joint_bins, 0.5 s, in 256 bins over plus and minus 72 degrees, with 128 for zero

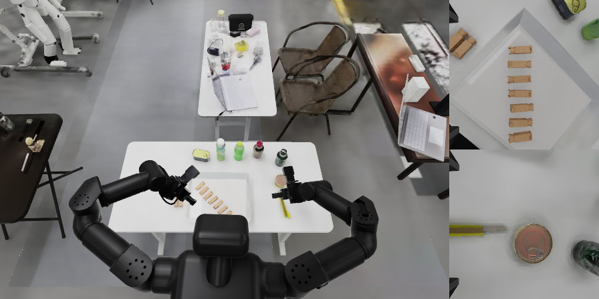R joints -85 -63 113 -99 -113 36 -28, 454 -312 103, 33 7 -94, 20 -98 0, 107. L joints -89 59 -101 -116 105 57 23, 400 177 186, 24 -23 -94, -71 -71 0, 107. Camera -91 -18 1378, 54 2 -84, 4 -100 0

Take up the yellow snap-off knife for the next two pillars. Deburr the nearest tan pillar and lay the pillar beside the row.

124 150 131 161 113 156 133 255 122 107 122 149 158 146 147 255
